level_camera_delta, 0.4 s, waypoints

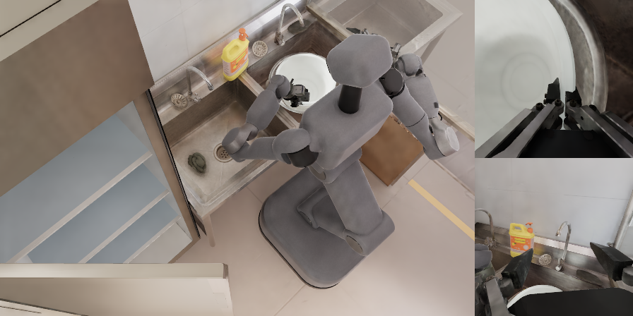R 451 1386 1195, -86 1 50, 49 -23 84, 87. L 334 1773 1103, 51 83 22, -13 33 -94, 6. Camera 1673, 0 91 41, 100 0 0

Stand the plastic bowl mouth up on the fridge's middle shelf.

R500500500500500500501 L492352462500500500494
